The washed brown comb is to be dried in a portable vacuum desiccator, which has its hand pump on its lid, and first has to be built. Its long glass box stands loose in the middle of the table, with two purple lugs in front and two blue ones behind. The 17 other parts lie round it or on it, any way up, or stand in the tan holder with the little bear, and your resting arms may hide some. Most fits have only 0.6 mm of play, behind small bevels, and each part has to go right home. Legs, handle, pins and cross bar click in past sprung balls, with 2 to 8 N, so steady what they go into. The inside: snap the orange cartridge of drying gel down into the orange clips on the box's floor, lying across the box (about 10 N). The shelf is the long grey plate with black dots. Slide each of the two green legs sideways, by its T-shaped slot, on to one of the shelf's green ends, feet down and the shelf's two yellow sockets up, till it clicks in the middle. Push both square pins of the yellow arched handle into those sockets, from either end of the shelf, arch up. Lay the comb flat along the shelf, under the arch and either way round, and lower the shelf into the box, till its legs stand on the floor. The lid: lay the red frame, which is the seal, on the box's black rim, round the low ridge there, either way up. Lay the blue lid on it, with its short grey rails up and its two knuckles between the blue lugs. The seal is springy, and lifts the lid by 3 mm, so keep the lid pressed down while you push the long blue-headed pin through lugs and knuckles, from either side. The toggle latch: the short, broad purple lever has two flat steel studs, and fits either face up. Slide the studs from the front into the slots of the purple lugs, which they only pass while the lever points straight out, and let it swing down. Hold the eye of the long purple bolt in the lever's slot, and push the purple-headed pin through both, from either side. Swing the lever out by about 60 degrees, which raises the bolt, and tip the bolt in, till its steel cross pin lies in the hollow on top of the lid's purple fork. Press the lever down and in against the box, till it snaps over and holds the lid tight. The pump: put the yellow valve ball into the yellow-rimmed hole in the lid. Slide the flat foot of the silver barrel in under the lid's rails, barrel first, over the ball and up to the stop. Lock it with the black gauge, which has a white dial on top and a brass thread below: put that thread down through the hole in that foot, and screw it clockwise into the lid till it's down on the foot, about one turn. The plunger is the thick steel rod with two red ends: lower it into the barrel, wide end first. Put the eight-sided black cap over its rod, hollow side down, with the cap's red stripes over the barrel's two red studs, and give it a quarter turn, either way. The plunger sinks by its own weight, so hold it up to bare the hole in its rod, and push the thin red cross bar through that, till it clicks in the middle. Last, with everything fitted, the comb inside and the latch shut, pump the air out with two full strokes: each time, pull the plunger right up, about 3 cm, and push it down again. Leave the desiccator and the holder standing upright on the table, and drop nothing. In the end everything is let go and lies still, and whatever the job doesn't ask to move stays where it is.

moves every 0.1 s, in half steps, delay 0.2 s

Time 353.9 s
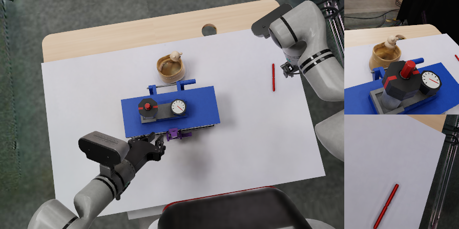C580 R589716323541590513576458549055e581635266 L489704271546570555589468467020e419641184

R467464443520446564500e678466342
R443454424516456580500e652432340
R442460418511464577500
R471472449505484549500
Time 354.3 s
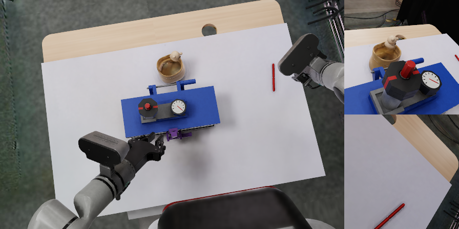C580 R585710320500590544558464573055e612635241 L489704271546570555589468467020e419641184

R488480459495530536500
R473482449486554539500
R485500448482574524466
R509510465477590506466
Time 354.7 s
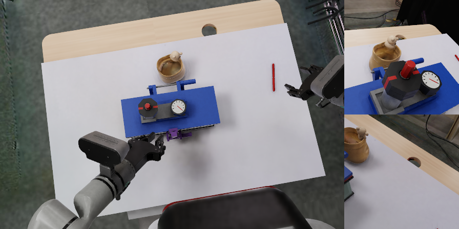C580 R577704309468582547570487570055e621629222 L489704271546570555589468467020e419641184

R512528477484590498478
R508548481490588499494
R495588485494552501500
R488616495498518502500e459520488
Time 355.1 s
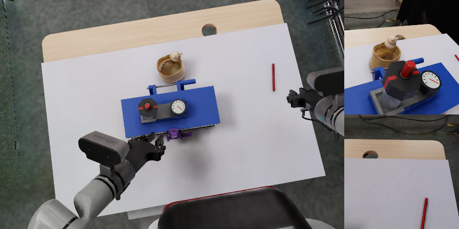C580 R580709301495587549599499513021e608642214 L489704271546570555589468467020e419641184

R499630494498506502500e486506499
R502624500
R498570502
R494516503
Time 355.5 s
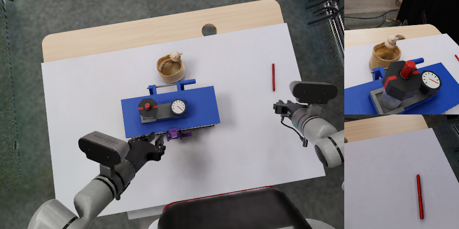C580 R579733299501589547600500497021e597649212 L489704271546570555589468467020e419641184

R495496508
hold
hold
hold
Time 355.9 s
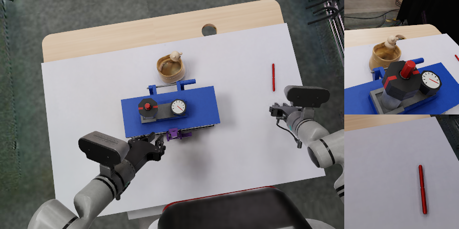C580 R579739299501588547600500497021e595651214 L489704271546570555589468467020e419641184

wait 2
R497498532504500498500
R493498556
R486496557506500501500
R490506543
R497516530e510496537
R497514526e515494536
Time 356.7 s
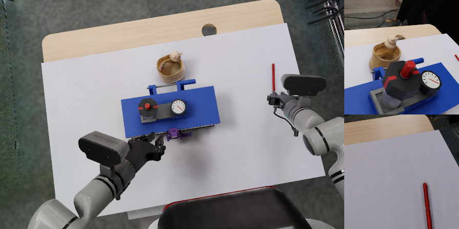C580 R578739309502587549600500497021e593652220 L489704271546570555589468467020e419641184

R504510522
R501512514
R501512508
R499510506
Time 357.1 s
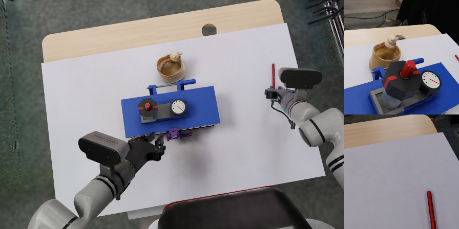C580 R577742313502587550600500497021e594651226 L489704271546570555589468467020e419641184

R499508506
R499508506e511494513
R499508506e513494513
R505504507502498498493
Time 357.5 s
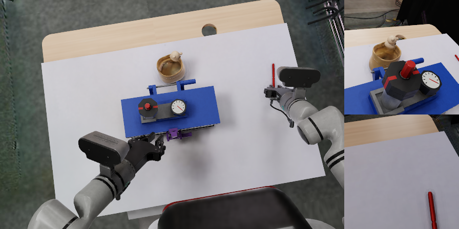C580 R577744314502587550600500497021e593651228 L489704271546570555589468467020e419641184

R504504502502500500493
R502504500500500500483
R502506498500500500486
R500504500500500500495
